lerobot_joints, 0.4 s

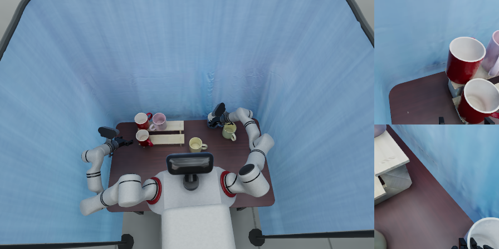R joints 46 95 -103 -40 -99 -58 119, 493 -173 84, 33 47 -82, 82 -58 0, 7. L joints 5 -88 67 109 113 81 -157, 355 353 202, 57 -23 -79, -37 -93 1, 62. Camera -191 22 1387, 46 -3 -89, -7 -100 -1
{"right_j1.pos": 45.8, "right_j2.pos": 94.7, "right_j3.pos": -103.0, "right_j4.pos": -40.0, "right_j5.pos": -98.8, "right_j6.pos": -57.8, "right_j7.pos": 119.4, "right_grip.pos": 11, "left_j1.pos": 4.8, "left_j2.pos": -88.2, "left_j3.pos": 67.1, "left_j4.pos": 109.1, "left_j5.pos": 113.0, "left_j6.pos": 81.1, "left_j7.pos": -157.1, "left_grip.pos": 98}

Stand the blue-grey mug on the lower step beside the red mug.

{"right_j1.pos": 45.3, "right_j2.pos": 89.7, "right_j3.pos": -103.3, "right_j4.pos": -50.4, "right_j5.pos": -100.0, "right_j6.pos": -62.0, "right_j7.pos": 128.2, "right_grip.pos": 0, "left_j1.pos": 4.8, "left_j2.pos": -88.2, "left_j3.pos": 67.1, "left_j4.pos": 109.1, "left_j5.pos": 113.0, "left_j6.pos": 81.1, "left_j7.pos": -157.1, "left_grip.pos": 100}
